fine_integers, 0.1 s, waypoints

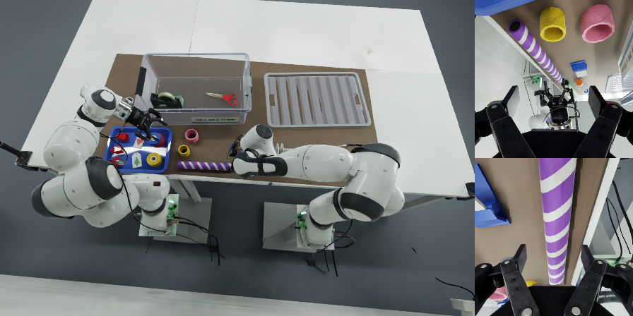R 205 48 65, -1 38 -93, -100 -3 0, 72. L 282 371 183, -16 -74 -66, 97 -25 5, 82. Camera -240 -4 1171, 39 2 -92, 7 -100 1
20486,4765,6522,-20378,19851,4064,7229,28154,37126,18290,19542,14847,-8444,8199

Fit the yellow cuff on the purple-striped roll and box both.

20525,4722,6486,-20412,19821,4048,7096,27691,36431,10490,18761,15678,-8837,8258
